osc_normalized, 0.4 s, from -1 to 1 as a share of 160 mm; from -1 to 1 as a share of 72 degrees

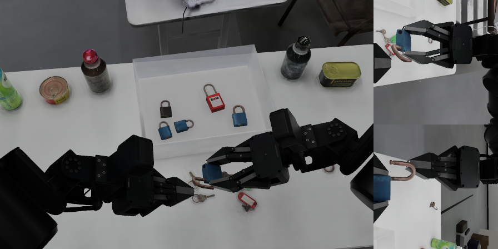R 385 -28 235, 2 90 -44, 100 -2 1, 35. L 348 38 249, -1 -83 -56, -100 2 0, 0. Camera 142 55 870, 48 -5 -88, -11 -99 0

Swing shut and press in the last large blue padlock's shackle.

[0.000, 0.000, 0.000, 0.000, 0.000, 0.000, 0.57, 0.051, -0.138, 0.129, 0.001, 0.003, -0.001, 1.00]
